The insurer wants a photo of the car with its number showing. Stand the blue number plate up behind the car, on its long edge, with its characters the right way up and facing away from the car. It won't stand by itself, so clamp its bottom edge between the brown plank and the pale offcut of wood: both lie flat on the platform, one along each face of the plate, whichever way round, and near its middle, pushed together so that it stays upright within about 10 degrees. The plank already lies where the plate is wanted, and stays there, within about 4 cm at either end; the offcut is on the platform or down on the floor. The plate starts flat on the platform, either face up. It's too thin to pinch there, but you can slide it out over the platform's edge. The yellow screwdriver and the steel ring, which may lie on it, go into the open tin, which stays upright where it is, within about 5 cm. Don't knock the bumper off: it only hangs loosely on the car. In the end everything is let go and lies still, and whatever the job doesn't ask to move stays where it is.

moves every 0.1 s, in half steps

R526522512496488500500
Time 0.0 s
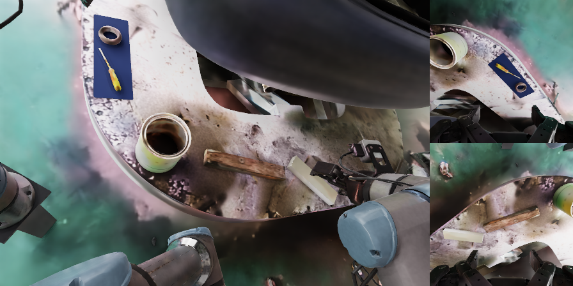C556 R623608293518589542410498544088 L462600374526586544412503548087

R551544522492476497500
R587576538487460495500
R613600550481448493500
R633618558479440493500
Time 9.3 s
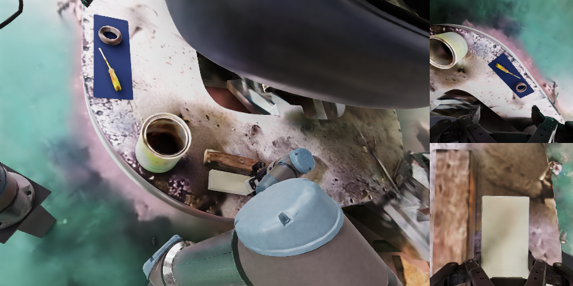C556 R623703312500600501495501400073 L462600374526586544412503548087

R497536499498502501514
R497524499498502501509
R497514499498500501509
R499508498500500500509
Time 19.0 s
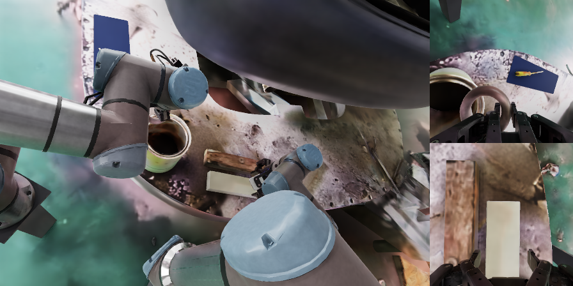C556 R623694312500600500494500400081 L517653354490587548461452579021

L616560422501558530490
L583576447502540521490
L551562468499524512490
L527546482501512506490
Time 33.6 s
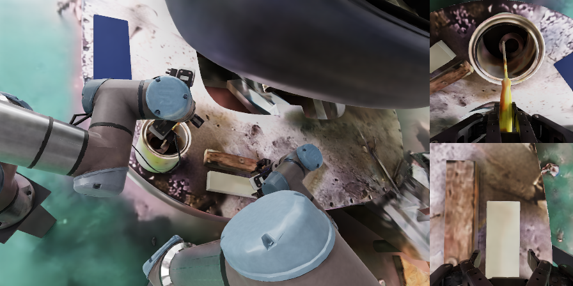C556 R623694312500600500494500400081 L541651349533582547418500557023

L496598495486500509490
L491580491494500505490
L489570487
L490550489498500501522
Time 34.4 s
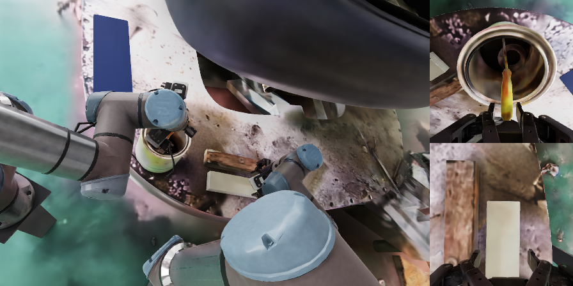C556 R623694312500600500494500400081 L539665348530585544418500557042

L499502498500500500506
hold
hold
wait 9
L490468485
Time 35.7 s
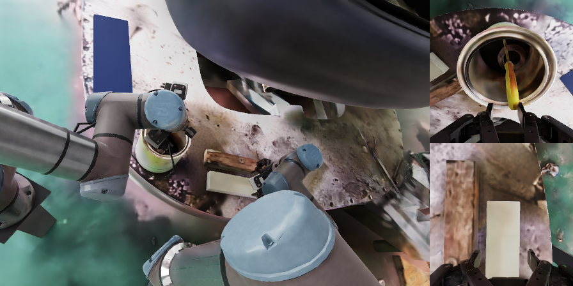C556 R623694312500600500494500400081 L539665348530585544418500557045

L478436468
L450420498506504504460
L424412535512508507460
L405436588520512513460
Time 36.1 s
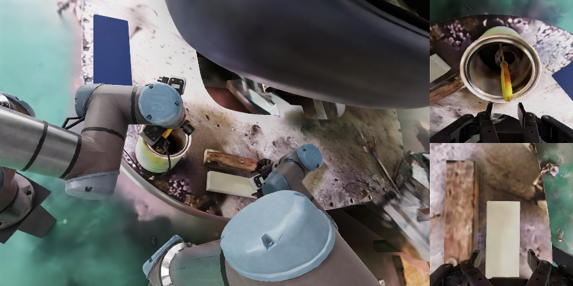C556 R623694312500600500494500400081 L535658346530585544418499557045

L395460633525516515490
L391492661531518518464
L390516677536518518478
L392542681541518520493
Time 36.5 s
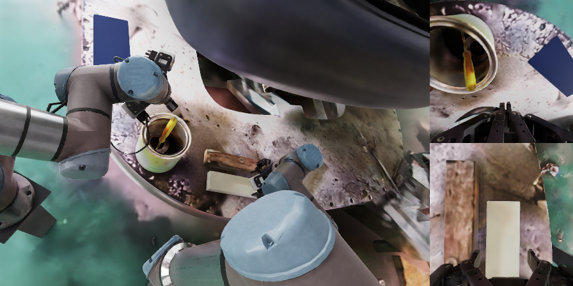C556 R623694312500600500494500400081 L522654365528580553423485562004

L395564682546518522495
L397582678549516523500
L398594676552516524500
L399602673553514523500
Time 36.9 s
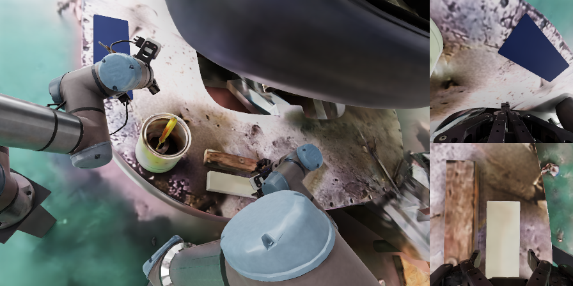C556 R623694312500600500494500400081 L510663387525571566430466563000

L400604670553514523500
L407608671547516524500
L415612672540518527500
L434616676518520533500
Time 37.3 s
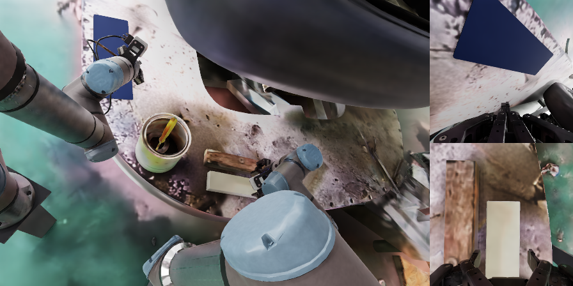C556 R623694312500600500494500400081 L500675408524559577439447559000

L455620677501524539500
L479622677478524546500
L497624677462526550500
L504620647459522544500
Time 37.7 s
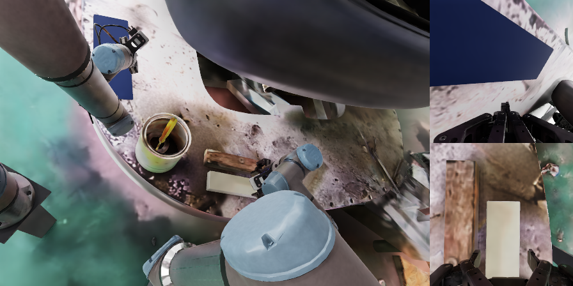C556 R623694312500600500494500400081 L497690429520567572455441567000

L507614616464516535500
L503584576474512524500
L502558546485506514500
L501534524491504509500
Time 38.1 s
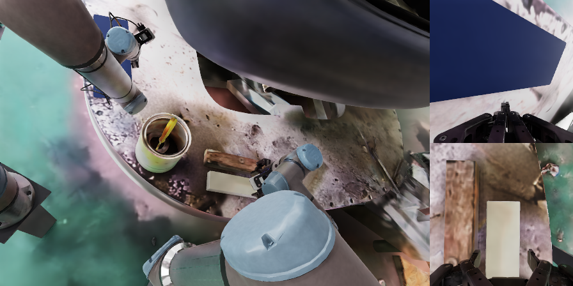C556 R623694312500600500494500400081 L498701440515577562466445576000

L501518511495502504500
L500510504
L501506502
hold
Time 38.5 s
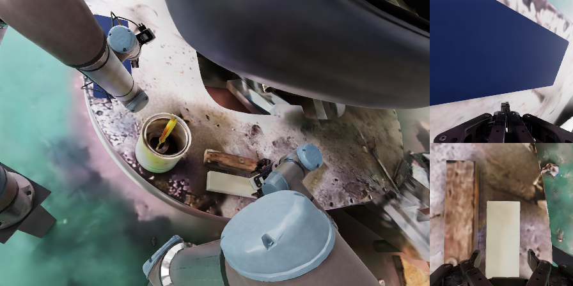C556 R623694312500600500494500400081 L498702441514578561467446577000

hold
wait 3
L497506499
L496516500
L496522500
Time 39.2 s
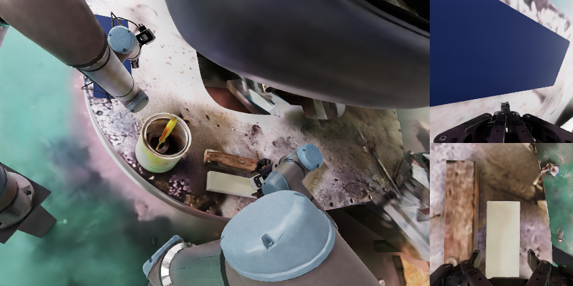C556 R623694312500600500494500400081 L498703441514578561467446577000

L496526500
L497522499
L499514498
L499508498
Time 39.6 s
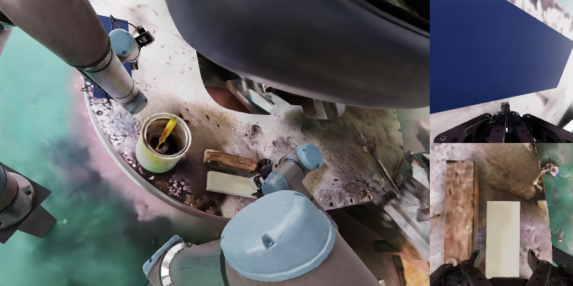C556 R623694312500600500494500400081 L497706441514578561467446577000

L499504498
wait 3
L495500498
L492496497
L485496496
L478496495
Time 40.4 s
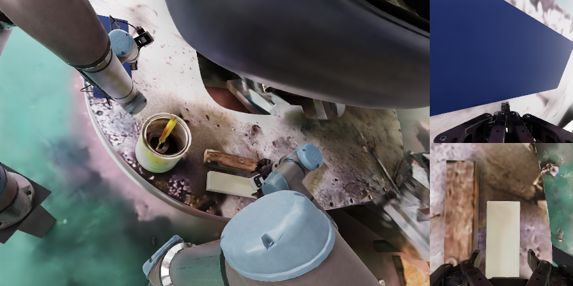C556 R623694312500600500494500400081 L497706441514578561467446577000

L473496495
L471496496
L471496496
L471496496
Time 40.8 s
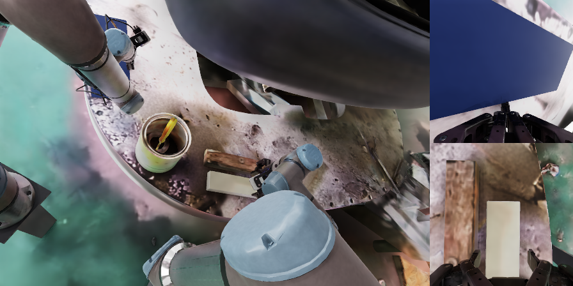C556 R623694312500600500494500400081 L493706440514578561467446577000

L471496496
L471496496
L471496496
L471496496
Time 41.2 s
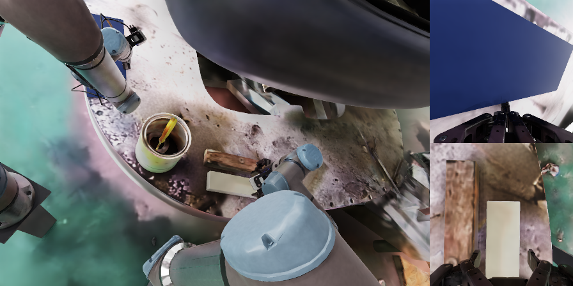C556 R623694312500600500494500400081 L490706440514578561467446577000

L471496496
L471496496
L471496496
L471496496
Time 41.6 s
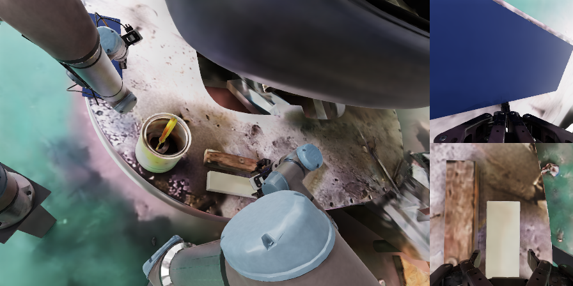C556 R623694312500600500494500400081 L487706439514578561467446577000

L471496496
L471496496
L471496496
L471496496
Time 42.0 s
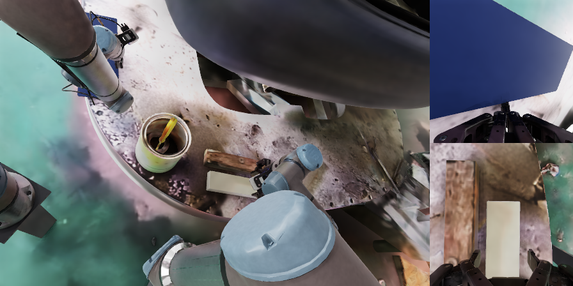C556 R623694312500600500494500400081 L483706438514578561467446577000

L471496496
L471496496
L471496496
L471496496
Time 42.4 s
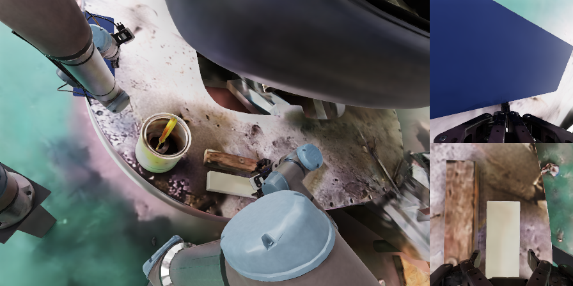C556 R623694312500600500494500400081 L480706438514578561467446577000

L471496496
L471496496
L471496496
L471496496
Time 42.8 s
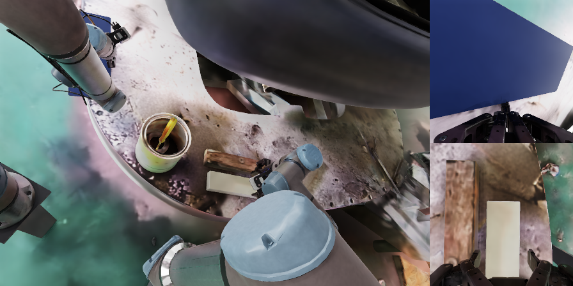C556 R623694312500600500494500400081 L476706437514578561467446577000

L477496498
L484496499
L491496500
L496496500
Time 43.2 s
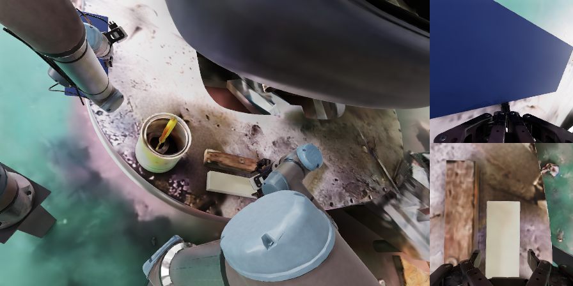C556 R623694312500600500494500400081 L474706437514578561467446577000

L498496501
L498496501
L500496500
hold
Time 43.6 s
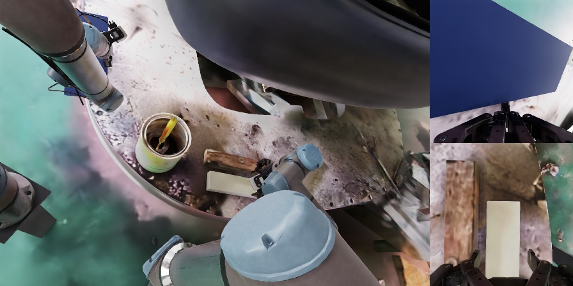C556 R623694312500600500494500400081 L474706437514578561467446577000

hold
hold
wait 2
L488470499
L476440496
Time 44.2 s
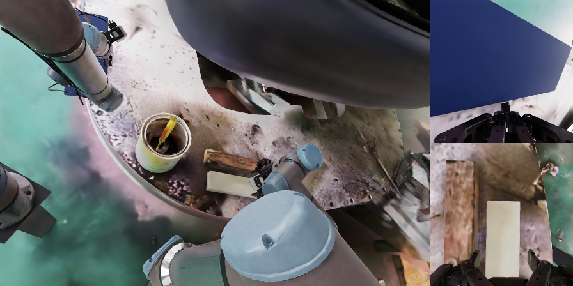C556 R623694312500600500494500400081 L474704437514578561467446577000

L443422470475502490529
L411414445449506478529
L388430430421508465529
L374446423401506452529
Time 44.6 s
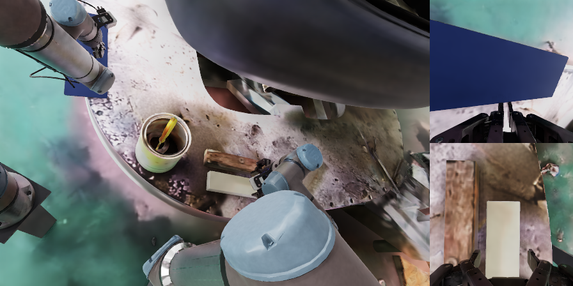C556 R623694312500600500494500400081 L465696432521586546466463586017

L370470438389498445520
L368486457382490439506
L368498475378484437500
L368508488376480438500
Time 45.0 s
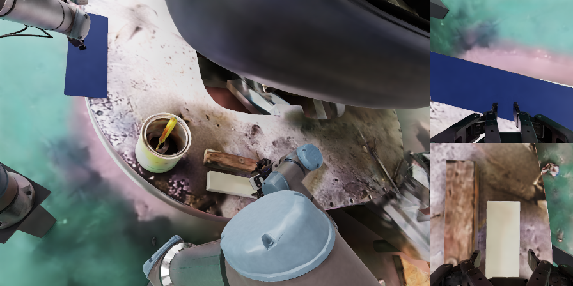C556 R623694312500600500494500400081 L449695426541591502462515591029

L370514498376476438500
L370518503374474437500
L388524512375472434500
L404530518373470430500
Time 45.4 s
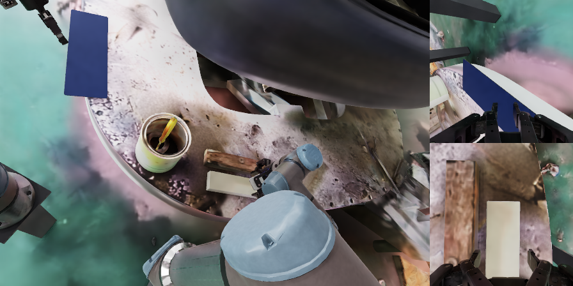C556 R623694312500600500494500400081 L435697426562571466464564568029

L439540530375466425500
L468550540377462420500
L498556546389462423500
L523560551401460428500
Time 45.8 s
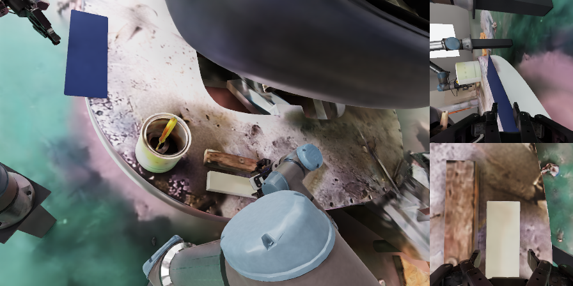C556 R623694312500600500494500400081 L431702429582530451482595527029

L525550543426468444500
L520536532451476464500
L512524521473486480500
L505514511487492491500
